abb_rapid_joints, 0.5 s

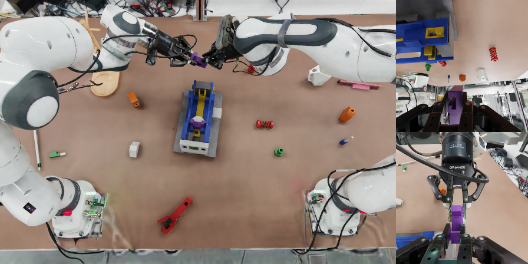R joints 19 12 27 -118 65 161 -95, 495 -9 281, 19 71 -68, 98 -20 7, 18. L joints -39 22 11 -108 -79 120 -55, 506 36 256, -16 -84 -52, 97 -22 5, 22. Camera -86 22 1039, 34 0 -94, -1 -100 0
T_ROB_R: MoveAbsJ [18.6,12.1,26.8,-118.2,65.3,161.2,-94.6], vmax, fine, tool0;
T_ROB_R: g_MoveTo 17.5;
T_ROB_L: MoveAbsJ [-39.4,21.9,10.6,-107.9,-79.5,120.2,-54.7], vmax, fine, tool0;
T_ROB_L: g_MoveTo 21.8;

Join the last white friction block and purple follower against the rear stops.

T_ROB_R: MoveAbsJ [18.6,11.8,26.7,-118.4,65.3,160.9,-94.6], vmax, fine, tool0;
T_ROB_R: g_MoveTo 0.0;
T_ROB_L: MoveAbsJ [-39.3,22.0,10.6,-108.0,-79.8,120.3,-54.6], vmax, fine, tool0;
T_ROB_L: g_MoveTo 37.3;
